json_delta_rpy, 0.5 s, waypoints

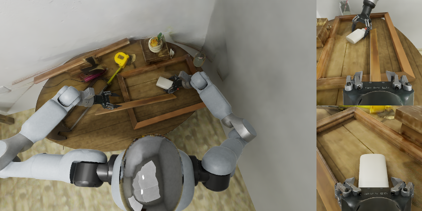R 537 -69 11, 25 60 -76, 92 -38 0, 92. L 372 209 149, 19 -68 -71, -96 -26 -1, 61. Camera 17 -10 1224, 29 0 -96, 1 -100 1

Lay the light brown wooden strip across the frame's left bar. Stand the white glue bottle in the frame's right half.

{"right": {"position": {"x": 0.1, "y": -0.6, "z": -0.4}, "rotation": {"roll": -0.1, "pitch": 0.0, "yaw": 0.0}}, "left": {"position": {"x": -7.2, "y": 13.1, "z": 11.7}, "rotation": {"roll": 0.6, "pitch": 0.5, "yaw": -0.3}, "grip": 0.61}}
